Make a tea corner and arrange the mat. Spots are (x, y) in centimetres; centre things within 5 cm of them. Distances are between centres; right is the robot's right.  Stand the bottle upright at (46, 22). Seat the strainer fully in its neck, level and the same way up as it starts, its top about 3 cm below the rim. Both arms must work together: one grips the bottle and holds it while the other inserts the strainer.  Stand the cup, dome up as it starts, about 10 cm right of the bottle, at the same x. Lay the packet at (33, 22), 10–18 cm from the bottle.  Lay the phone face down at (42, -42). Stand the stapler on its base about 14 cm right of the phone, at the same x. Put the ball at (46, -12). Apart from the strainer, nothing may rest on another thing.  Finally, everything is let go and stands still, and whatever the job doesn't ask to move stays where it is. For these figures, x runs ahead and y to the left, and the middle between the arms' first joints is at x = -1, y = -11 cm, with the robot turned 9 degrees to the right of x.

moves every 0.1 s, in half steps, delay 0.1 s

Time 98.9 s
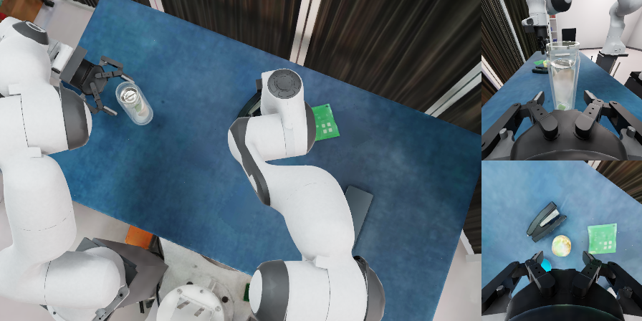C579 R519850339500600499599500512085e527727238 L420841359583536458454500411085e403732312

R494556505 L442438527488498519500
R500558507 L466428512484494531500
R501554508 L491418498484490541500
R503550510 L506412489485488546500
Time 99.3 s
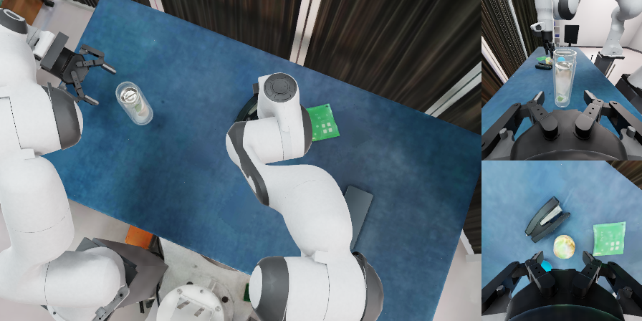C579 R518856339500600498599500512085e527729240 L412833363580544459459490410085e401728308

R502544511 L516416479488484549500
R503542512 L520420470490480547500
R503538512 L525442454491476546500
R502536514 L529462442491474546500
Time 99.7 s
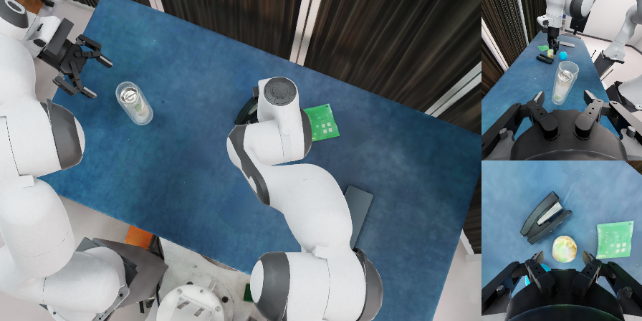C579 R518860338500600498599500512085e528731241 L414822363570561462471476407085e405716296

R502532514 L530492437492474544500
R502528514 L528510439494476538500
R504524515 L524518448494480531500
R504522515 L516522459496484525500
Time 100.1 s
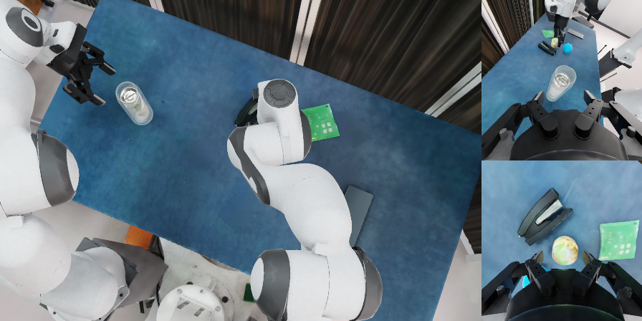C579 R518862338500600498599500512085e528732242 L419822356560573468488468406085e406707283

R504520515 L507522470497486520500
R504520515 L503518480500488517500
R502520517 L500516483499490514500
R502520517 L501512486499492514500
